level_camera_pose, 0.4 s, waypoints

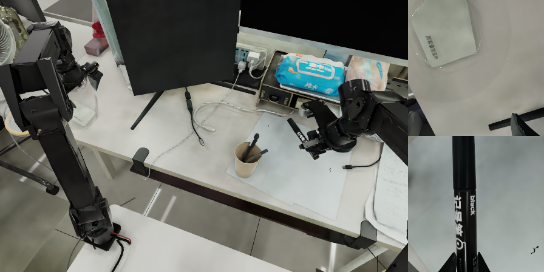R 286 604 437, -23 93 29, 92 11 38, 15. L -371 599 630, -3 98 18, 61 -13 78, 79. Camera 726, 0 78 62, 100 0 0
R572651359477593529592511538015 L407650407497598518561487578079

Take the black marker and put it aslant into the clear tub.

R548635360463584539592528527000 L430639398524594525587468538079
